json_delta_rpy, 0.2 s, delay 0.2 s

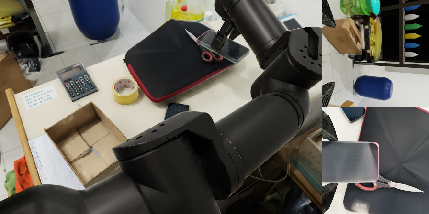R 385 -668 181, 17 4 -98, 26 -96 0, 76. L 594 234 95, 95 -15 -27, -15 -99 0, 95. Camera -89 -157 723, 53 -31 -79, -51 -86 0

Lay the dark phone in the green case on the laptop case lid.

{"right": {"position": {"x": -1.0, "y": 0.2, "z": -0.1}, "rotation": {"roll": 0.0, "pitch": 0.2, "yaw": 0.2}, "grip": 0.37}}
